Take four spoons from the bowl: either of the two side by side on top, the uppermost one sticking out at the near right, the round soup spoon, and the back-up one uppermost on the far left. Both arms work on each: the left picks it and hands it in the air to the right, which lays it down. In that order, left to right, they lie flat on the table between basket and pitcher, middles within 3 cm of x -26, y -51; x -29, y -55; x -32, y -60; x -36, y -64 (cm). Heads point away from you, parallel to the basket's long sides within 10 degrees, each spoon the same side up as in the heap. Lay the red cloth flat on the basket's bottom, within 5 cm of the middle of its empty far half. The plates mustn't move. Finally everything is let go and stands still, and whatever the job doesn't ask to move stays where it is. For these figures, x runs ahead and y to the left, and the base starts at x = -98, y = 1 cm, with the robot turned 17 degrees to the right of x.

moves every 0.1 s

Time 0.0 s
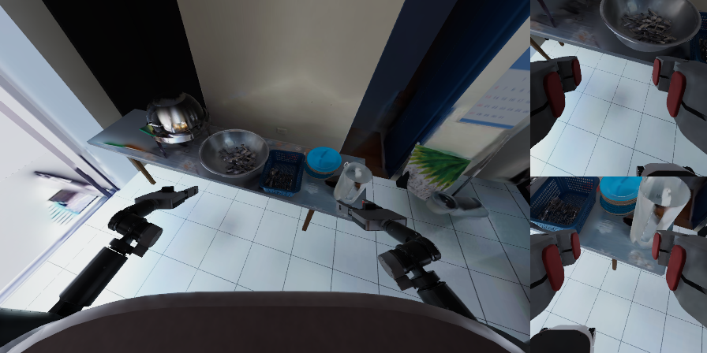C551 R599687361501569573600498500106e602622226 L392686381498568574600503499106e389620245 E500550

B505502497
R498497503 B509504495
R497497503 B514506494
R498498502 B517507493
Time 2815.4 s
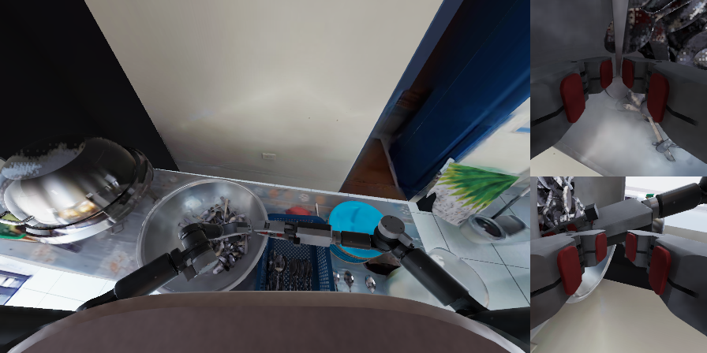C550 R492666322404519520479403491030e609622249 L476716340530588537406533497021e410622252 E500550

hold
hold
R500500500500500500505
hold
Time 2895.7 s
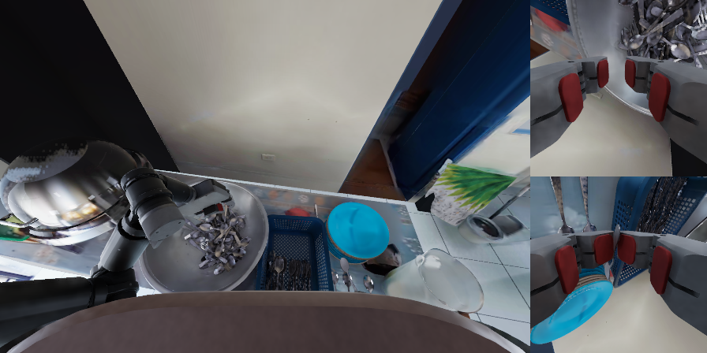C550 R580688271448570549418443493005e608589175 L461660344517590539408529474029e418611272 E500550

R511507494e489506503 L500499500500500500508
R510506494500500499500e487508505
R510506497
R510507495500500499500 L500500500500500500509
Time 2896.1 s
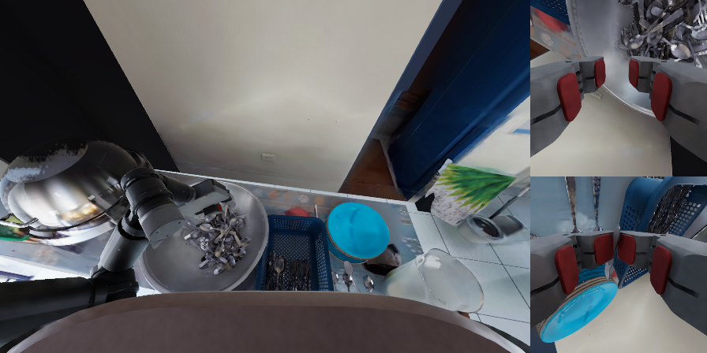C550 R585692269449570549417445493005e605592177 L461660344517590539408529474039e418611272 E500550

R511507494
R510507494501500499500e491507505
R511507494e489508506 L500499500500500500508
R509505497
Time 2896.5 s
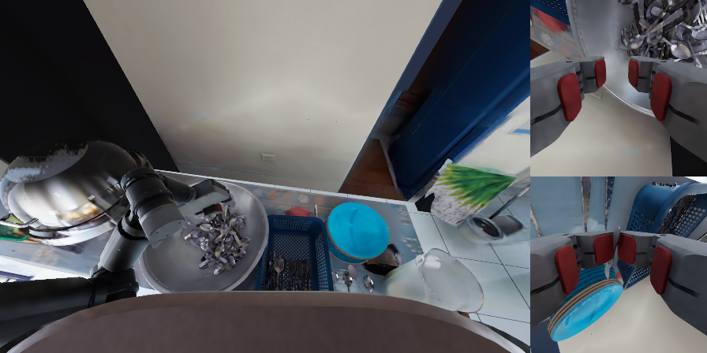C550 R589695266449571549417445492005e603594178 L461660344517590539408529474034e418611272 E500550

R508507497500501499500
R509509496 L500499500500500500506
R509509496500500499500 L500499500500500500506
R509510496e498507507
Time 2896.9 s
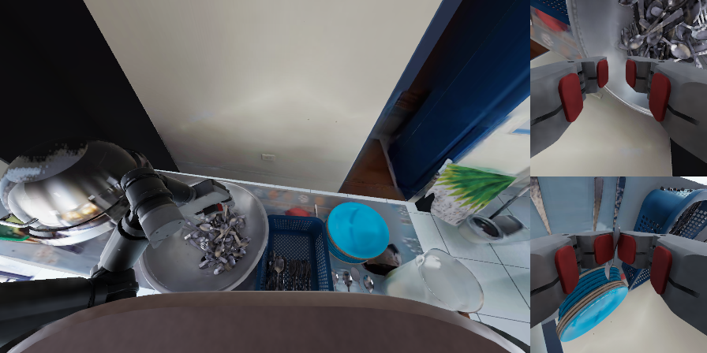C550 R593699264450571550416447493005e604596179 L461660344517590539408529474035e418611272 E500550

R507507497e496508507 L500500500500500500505
R506508499
R505511499501500499500
R504511499
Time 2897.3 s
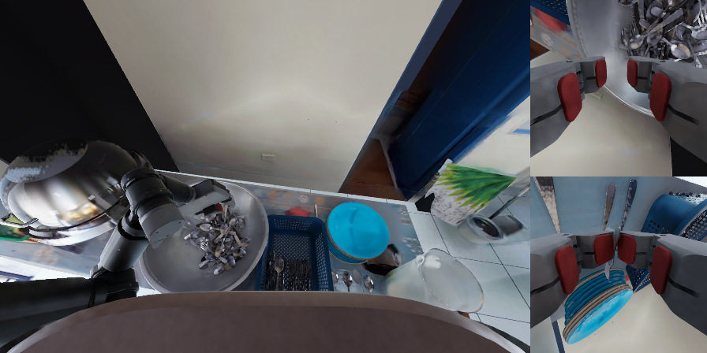C550 R595703263451571550415447492005e604598182 L461660344517590539408529474035e418611272 E500550

R504510499 L500499500500500500505
R503506499
R502506500 L500500500500500500505
R502507500 L500500500500500500507
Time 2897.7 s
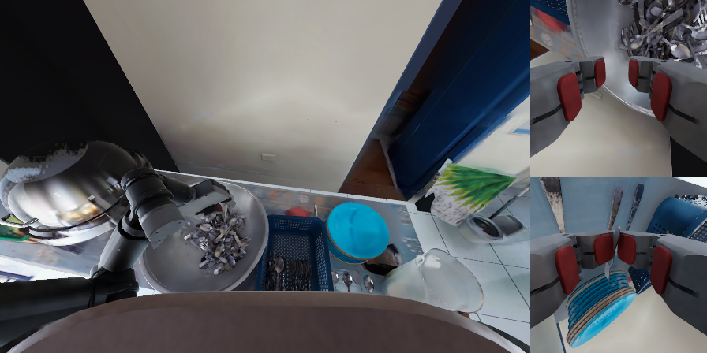C550 R596707263451571550415447492005e605600183 L461660344517590539408529474035e418611272 E500550

R501508500
R501507501
R501506501
R501505500
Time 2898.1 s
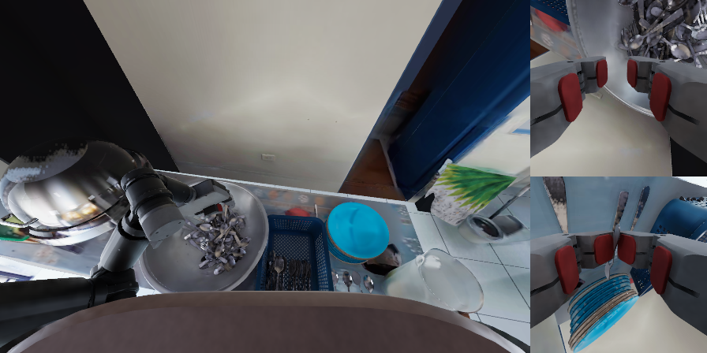C550 R597710263451571550415447492005e606602185 L461660344517590539408529474033e418611272 E500550

R501504500
R501504501 L500499500500500500508
R501504500
R501503500
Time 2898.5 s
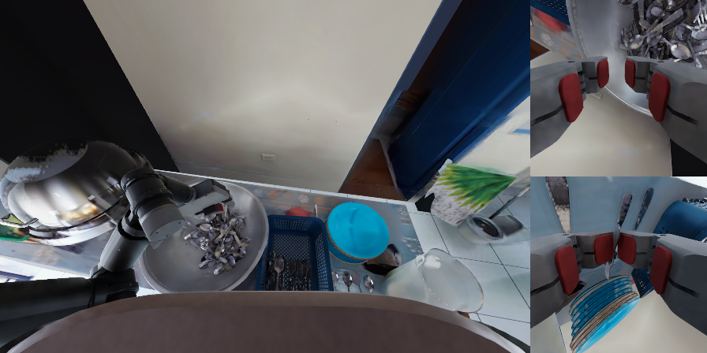C550 R597712263451571550415447492005e607603186 L461660344517590539408529474034e418611272 E500550

R501503500 L500499500500500500511
R501503500
R501503500
R501502501 L500499500500500500507
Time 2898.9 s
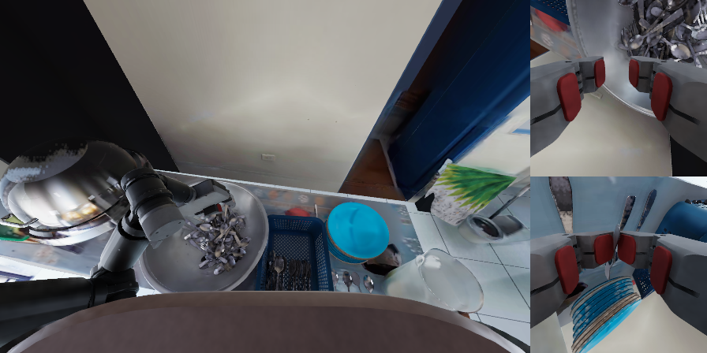C550 R598713263451571550415447492005e607603187 L461660344517590539408529474039e418611272 E500550

R501502501 L500500500
R500502500 L501500500
R500502500 L500499500500500500510
R500501500
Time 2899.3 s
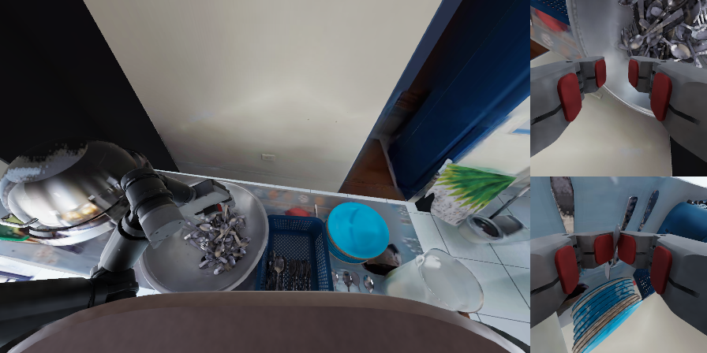C550 R598714263451571550415447492005e608604187 L461660344517590539408529474034e418611272 E500550

R501501500
R501502500 L500500501500500500508
R501502500
R500502500
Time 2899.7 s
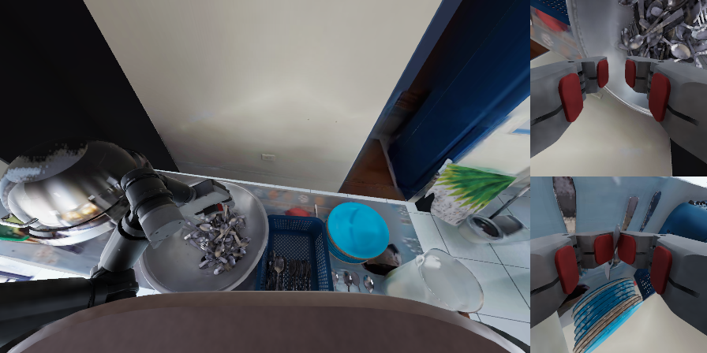C550 R598715263451571550415447492005e608604188 L461660344517590539408529474034e418611272 E500550

L500499500500500500507
R501501500
hold
L500500500500500500506
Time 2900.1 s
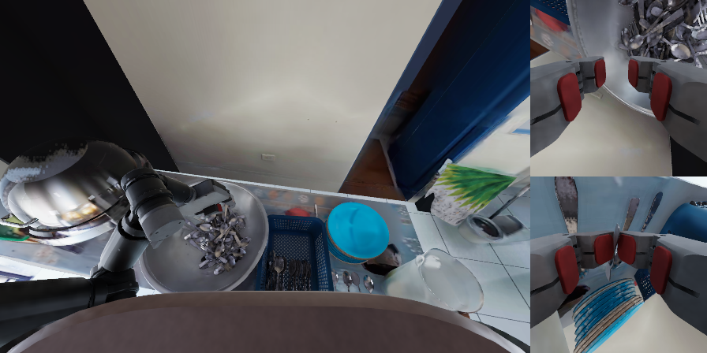C550 R598716263451571550415447492005e608605188 L461660344517590539408529474038e418611272 E500550

hold
hold
L500499500500500500506
L500499500500500500505
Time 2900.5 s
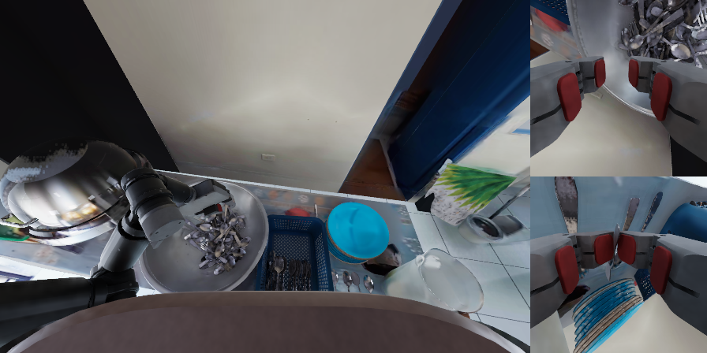C550 R598716263451571550415447492005e608605188 L461660344517590539408529474035e418611272 E500550

hold
L500500500500500500505
L500499500500500500505
hold
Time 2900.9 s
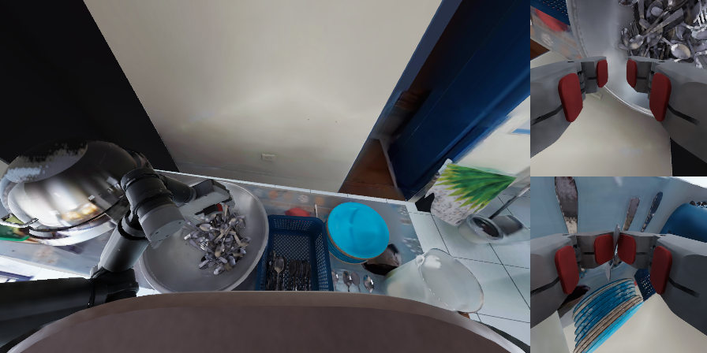C550 R598716263451571550415447492005e608605188 L461660344517590539408529474033e418611272 E500550

hold
L500500500500500500508
hold
hold
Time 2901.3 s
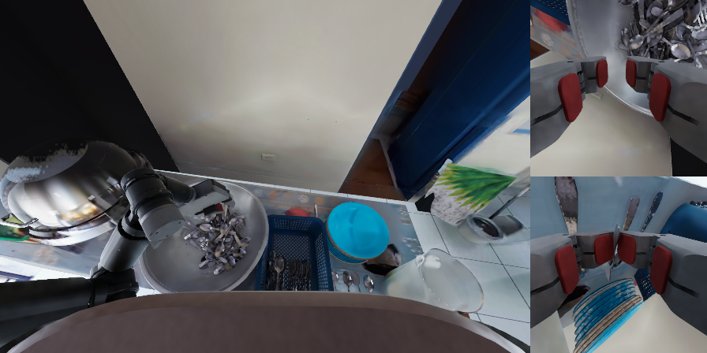C550 R598716263451571550415447492005e608605188 L461660344517590539408529474032e418611272 E500550

L500499500500500500508
hold
hold
L500499500500500500509
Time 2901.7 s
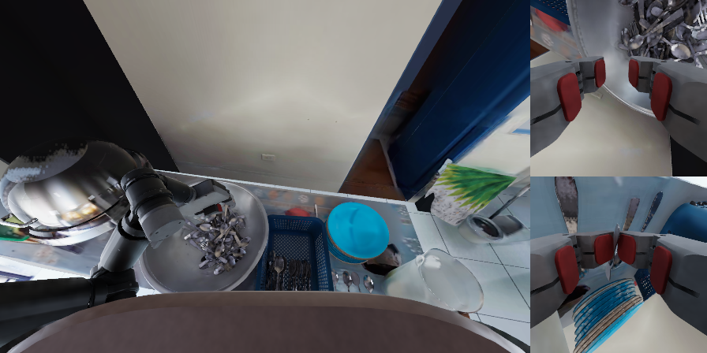C550 R598716263451571550415447492005e608605188 L461660344517590539408529474039e418611272 E500550

hold
hold
L500500500500500500508
hold
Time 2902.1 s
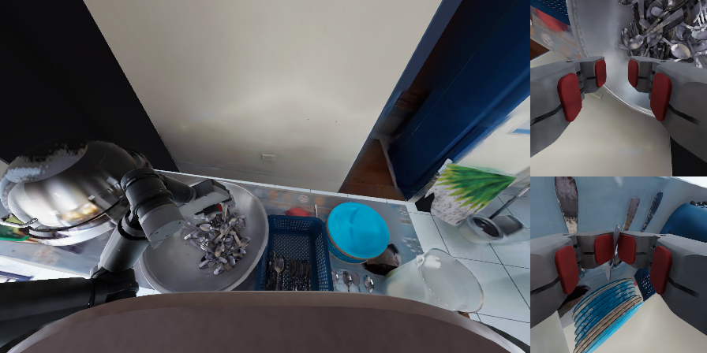C550 R598716263451571550415447492005e608605188 L461660344517590539408529474038e418611272 E500550

hold
L501499500500500500509
hold
hold
